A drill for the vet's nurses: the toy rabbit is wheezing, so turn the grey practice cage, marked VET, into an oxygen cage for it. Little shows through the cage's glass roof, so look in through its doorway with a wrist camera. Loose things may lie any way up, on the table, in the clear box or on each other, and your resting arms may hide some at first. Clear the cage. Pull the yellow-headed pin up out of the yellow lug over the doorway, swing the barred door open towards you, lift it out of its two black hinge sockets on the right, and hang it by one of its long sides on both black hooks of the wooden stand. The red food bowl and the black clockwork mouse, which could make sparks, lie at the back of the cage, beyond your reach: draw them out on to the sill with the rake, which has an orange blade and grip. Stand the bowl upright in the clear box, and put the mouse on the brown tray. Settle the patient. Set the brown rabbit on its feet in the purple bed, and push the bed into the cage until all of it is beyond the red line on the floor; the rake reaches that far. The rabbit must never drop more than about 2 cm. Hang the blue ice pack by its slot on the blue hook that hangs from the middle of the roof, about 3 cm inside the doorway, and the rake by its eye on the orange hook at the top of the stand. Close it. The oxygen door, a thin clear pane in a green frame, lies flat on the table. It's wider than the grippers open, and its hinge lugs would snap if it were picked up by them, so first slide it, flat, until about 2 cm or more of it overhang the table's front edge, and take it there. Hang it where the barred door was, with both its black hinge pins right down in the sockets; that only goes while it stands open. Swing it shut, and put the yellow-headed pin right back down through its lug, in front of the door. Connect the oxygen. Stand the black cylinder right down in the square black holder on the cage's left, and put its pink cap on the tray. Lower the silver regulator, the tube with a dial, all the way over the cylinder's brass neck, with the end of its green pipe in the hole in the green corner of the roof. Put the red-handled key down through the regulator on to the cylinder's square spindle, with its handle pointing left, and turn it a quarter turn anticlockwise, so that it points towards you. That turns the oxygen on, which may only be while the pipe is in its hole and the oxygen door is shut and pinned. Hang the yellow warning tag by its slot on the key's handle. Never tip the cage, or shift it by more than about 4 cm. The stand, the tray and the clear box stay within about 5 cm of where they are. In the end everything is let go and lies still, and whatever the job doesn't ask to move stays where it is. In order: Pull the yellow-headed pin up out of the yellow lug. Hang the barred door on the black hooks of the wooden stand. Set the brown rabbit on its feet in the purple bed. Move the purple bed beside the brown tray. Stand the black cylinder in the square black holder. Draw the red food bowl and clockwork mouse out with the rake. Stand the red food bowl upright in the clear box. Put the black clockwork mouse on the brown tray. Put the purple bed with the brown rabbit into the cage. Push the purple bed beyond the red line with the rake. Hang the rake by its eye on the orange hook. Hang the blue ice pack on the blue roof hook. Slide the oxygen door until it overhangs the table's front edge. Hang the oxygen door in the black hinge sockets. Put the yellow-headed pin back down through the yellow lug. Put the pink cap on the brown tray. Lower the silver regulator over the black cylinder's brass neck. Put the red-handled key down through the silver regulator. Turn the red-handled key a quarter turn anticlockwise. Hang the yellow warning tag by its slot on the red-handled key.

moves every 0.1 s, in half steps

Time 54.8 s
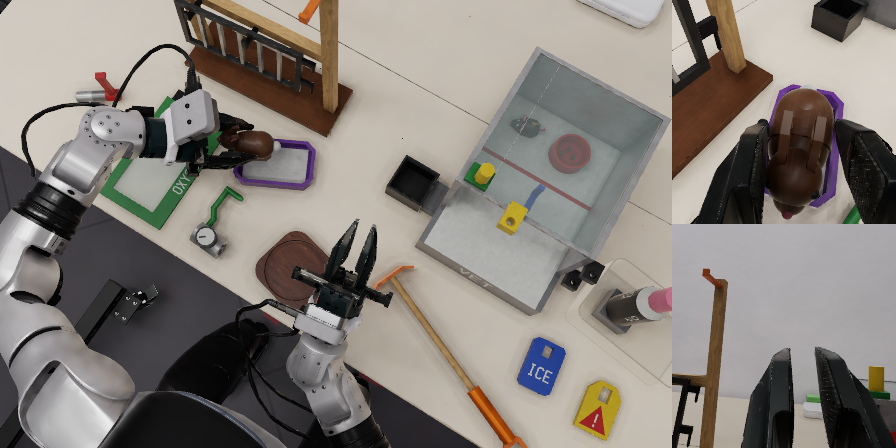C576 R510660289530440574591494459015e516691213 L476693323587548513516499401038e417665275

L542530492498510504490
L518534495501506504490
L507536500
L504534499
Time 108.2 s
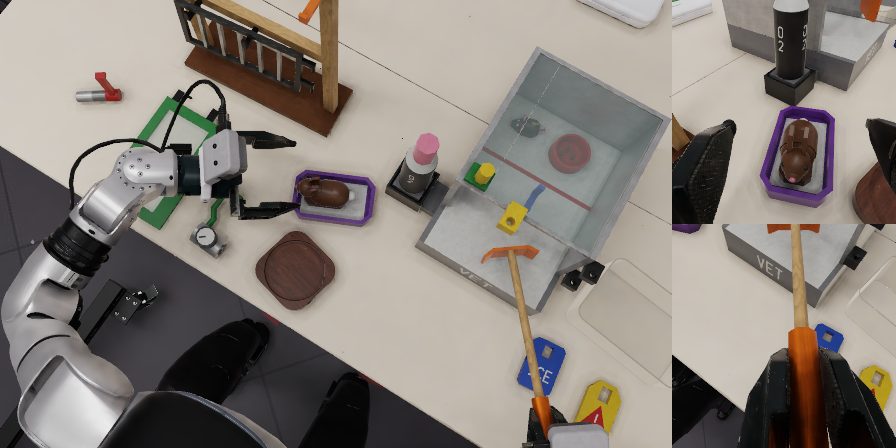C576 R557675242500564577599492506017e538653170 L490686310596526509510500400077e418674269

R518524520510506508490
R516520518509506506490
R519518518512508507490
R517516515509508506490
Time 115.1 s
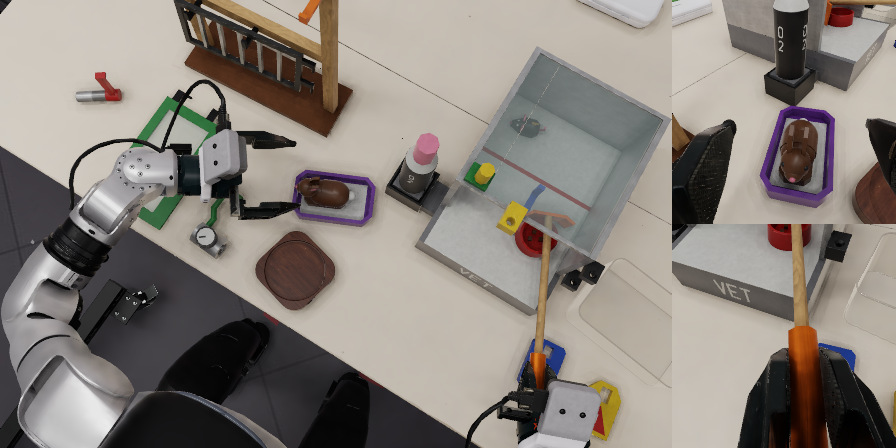C576 R561689252513555582599501484017e538663174 L490686310596526509510500400077e418674269

R512484445504476495490
R510484453506478494490
R506486462504482495490
R505488468504484495490
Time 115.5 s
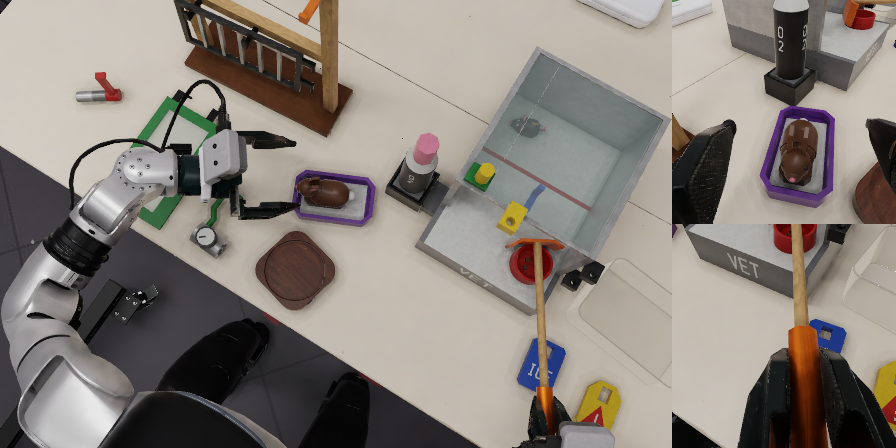C576 R562688243503554584600501496017e534660169 L490686310596526509510500400077e418674269

R504492481502490496490
R503494493
R506488506
R510484515
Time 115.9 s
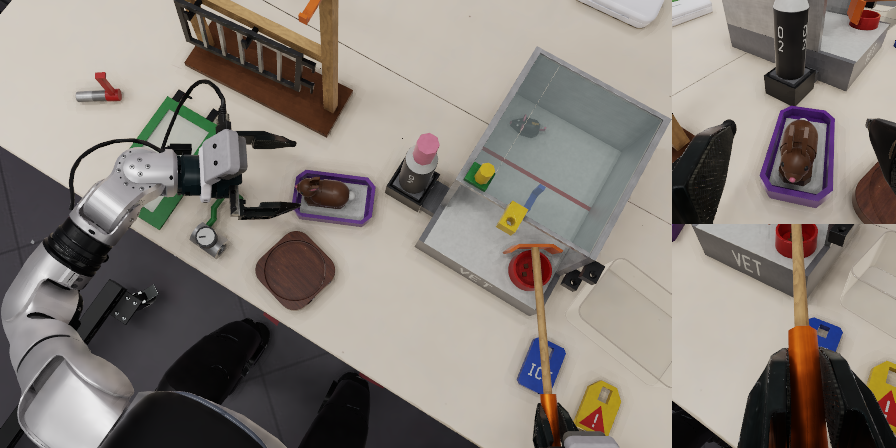C576 R563687242501553585600498499017e534659168 L490686310596526509510500400077e418674269

R509466513
R503454508
R501464502
R499480503
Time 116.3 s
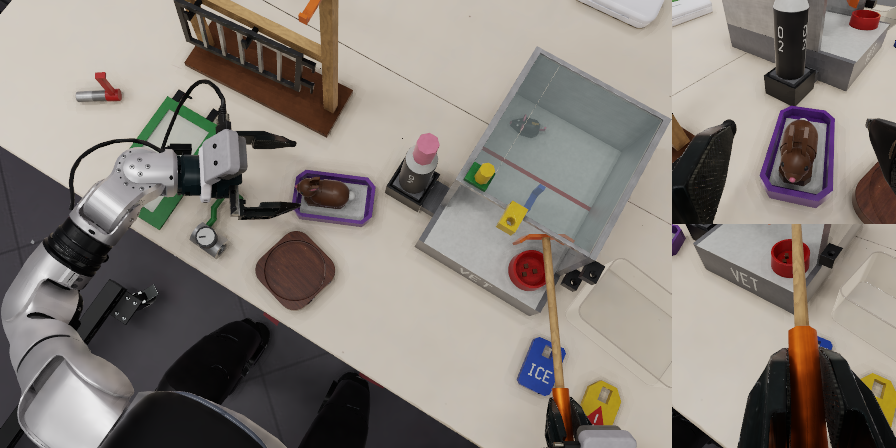C576 R564681243502553585600498499017e536657170 L490686310596526509510500400077e418674269

R498494501
R497496502
R498496501
R498496501
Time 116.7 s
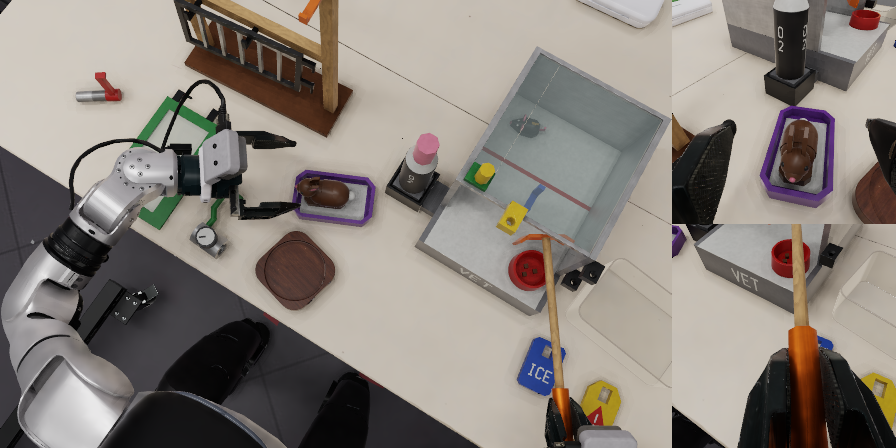C576 R564681243502553585600499499017e536657170 L490686310596526509510500400077e418674269

R498496501
R498496501
R498496501
R498496501
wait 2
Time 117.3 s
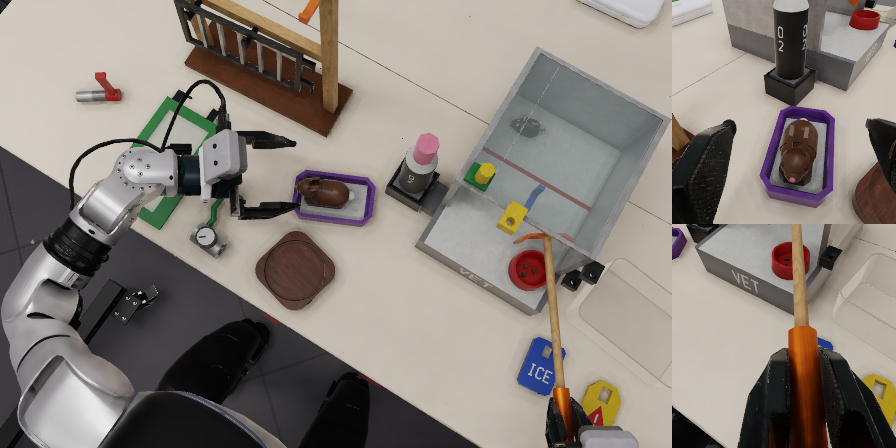C576 R564681243502553585600499499017e537656170 L490686310596526509510500400077e418674269

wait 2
R483500525496492501490
R466502551493482500490
R463506550491482501490
R466518551493492504490
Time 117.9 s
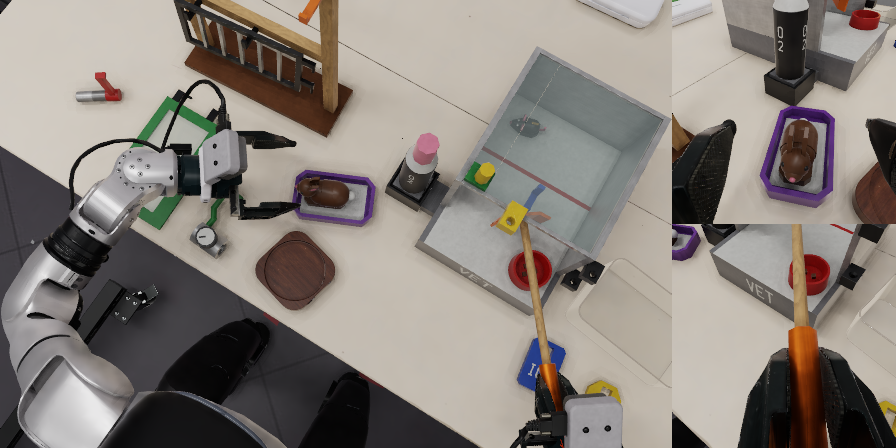C576 R560680251496555583600497507017e541655175 L490686310596526509510500400077e418674269

R464516562
R470518556497502502490
R472524556501516504490
R476530561503532505490
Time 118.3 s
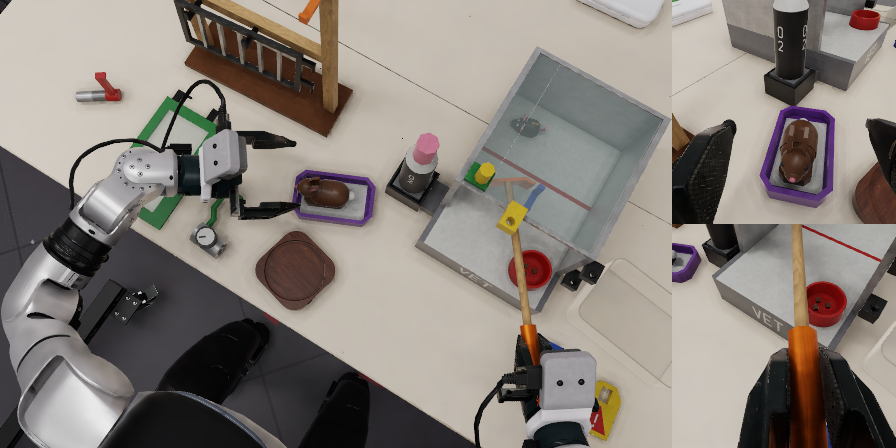C576 R557681261498554584600497505017e545655180 L490686310596526509510500400077e418674269

R477530549503528505490
R479530538499522506490
R488522537498520501490
R485514546501520502490
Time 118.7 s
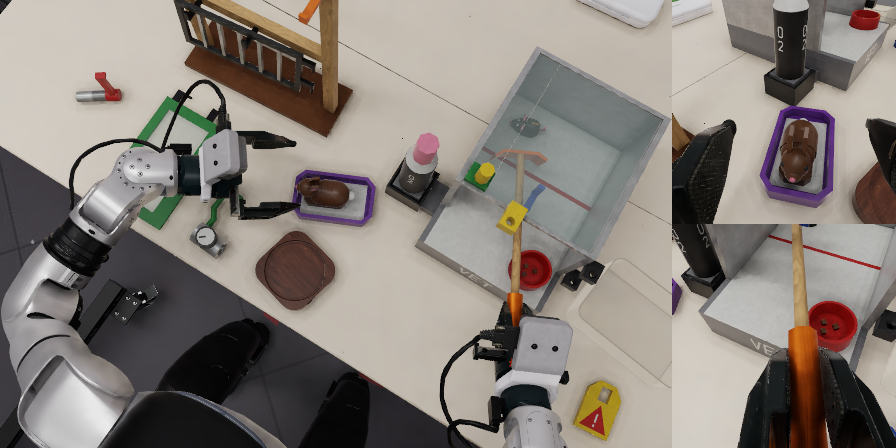C576 R554683270511551585599499488017e547662188 L490686310596526509510500400077e418674269

R485518546498522501490
R484518549498522501490
R485514550498522501490
R486514552496522501490
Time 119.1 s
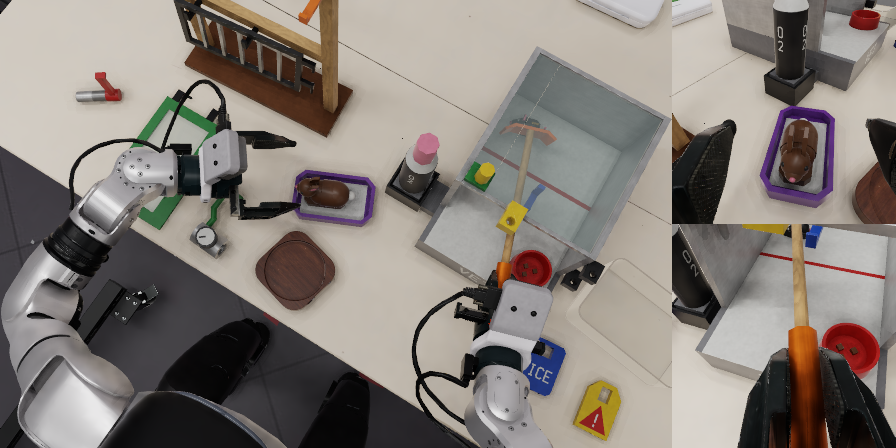C576 R551684281523549584596500473017e547670201 L490686310596526509510500400077e418674269

R486510552496522501490
R485510553496522501490
R486510552496522498490
R488506551496520498490
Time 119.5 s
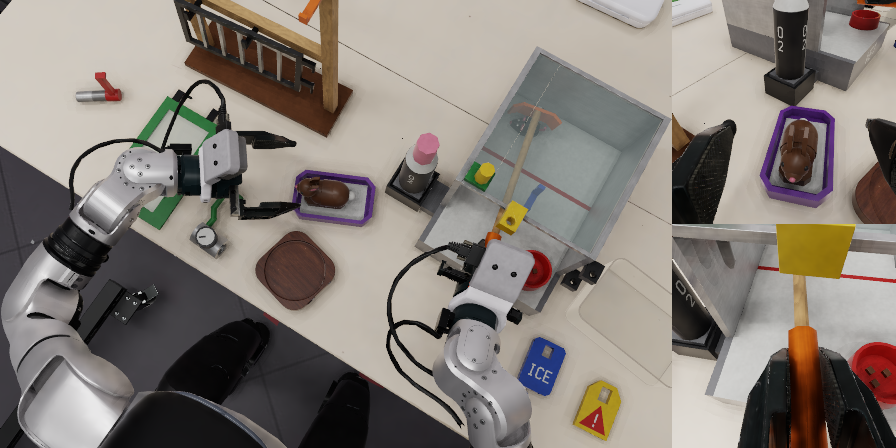C576 R549686290533552579592502461017e544673214 L490686310596526509510500400077e418674269

R490502547498518497490
R498498530499512496490
R498496516501506494490
R501500509493502500490
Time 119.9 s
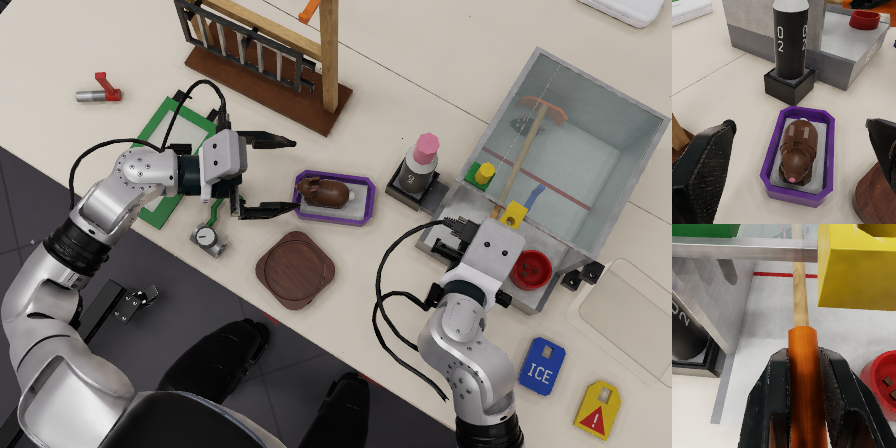C576 R549687294540553575588500453017e542674220 L490686310596526509510500400077e418674269

R497504514486498504490
R492504513487496506490
R494500509494496502490
R494496494500492500490
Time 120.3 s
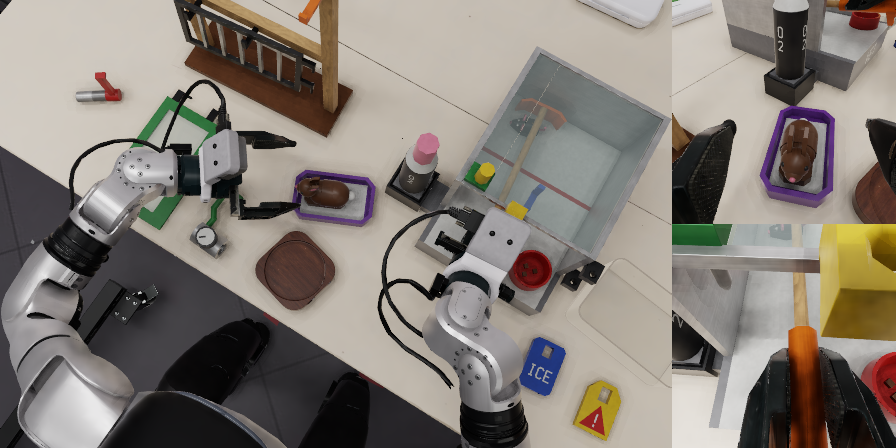C576 R549688294538559572588501453017e542672222 L490686310596526509510500400077e418674269

R495496482499486498490
R496496464501480497490
R495496456501476497490
R494494447502472499490
